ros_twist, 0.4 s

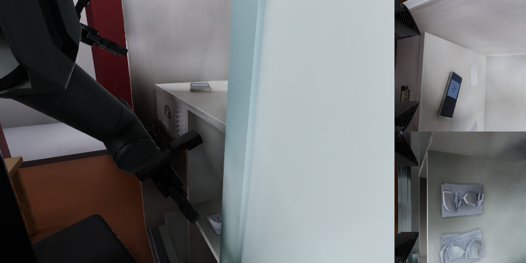R 219 -248 77, 46 -16 -88, -33 -94 0, 96. L 277 182 479, 87 -24 -44, -26 -96 0, 96. Camera -92 -615 483, 63 70 -34, 74 -67 0

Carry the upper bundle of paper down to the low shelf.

right_twist: {linear: {x: -0.002, y: 0.004, z: 0.001}, angular: {x: 0.00, y: 0.00, z: 0.01}}
right_gripper: {position: 0.096}
left_twist: {linear: {x: 0.000, y: 0.000, z: 0.000}, angular: {x: 0.00, y: 0.00, z: 0.00}}
left_gripper: {position: 0.096}
